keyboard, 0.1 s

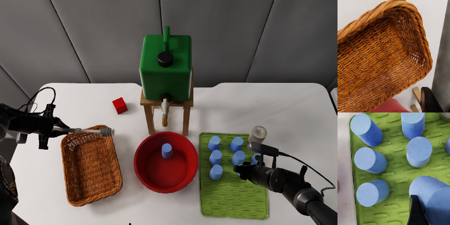R 244 784 270, -11 88 46, 96 22 -19, 38. L -373 726 396, 39 88 28, 7 -33 94, 14. Camera 896, -2 84 54, 100 2 0

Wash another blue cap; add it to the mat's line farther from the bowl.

R> a5 r1 s1 q1 j1 x38 L> x14
